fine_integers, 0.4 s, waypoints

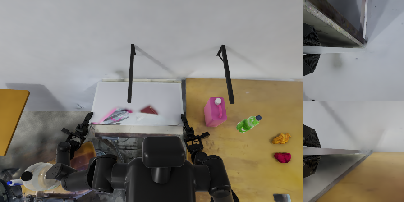R 414 -171 52, 94 28 -18, -19 -2 -98, 13. L 422 479 48, 92 -34 -18, 19 0 98, 13. Camera -2 25 1338, 38 2 -92, 2 -100 -1
41423,-17072,5209,-14562,11307,-8942,1341,42152,47914,4772,14624,10883,8306,1318

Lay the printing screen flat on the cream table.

42270,-16381,3967,-14424,11237,-8874,0,42688,48773,4106,14587,10867,8422,0
